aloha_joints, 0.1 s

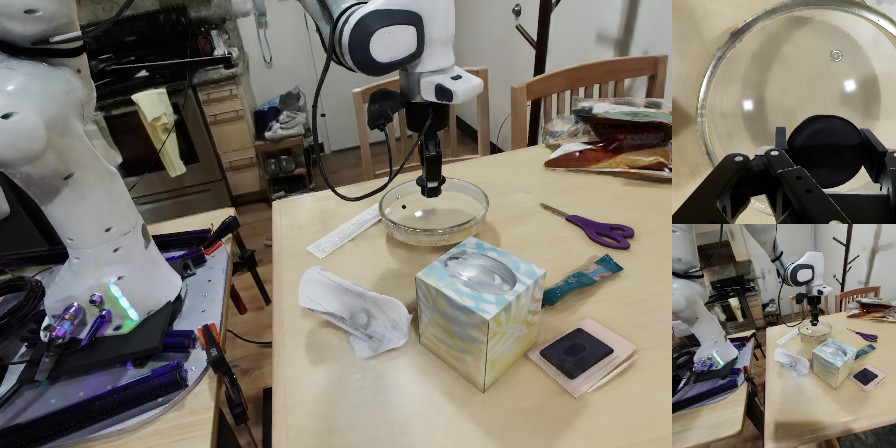R joints 5 21 2 -127 -1 147 23, 546 65 102, -1 0 -100, 24 97 0, 56. Camera 316 -590 478, 5 85 -53, 97 -17 -17
[0.085, 0.361, 0.034, -2.211, -0.020, 2.564, 0.396, 0.63]

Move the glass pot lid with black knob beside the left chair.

[0.131, 0.368, 0.045, -2.165, -0.027, 2.526, 0.432, 0.17]
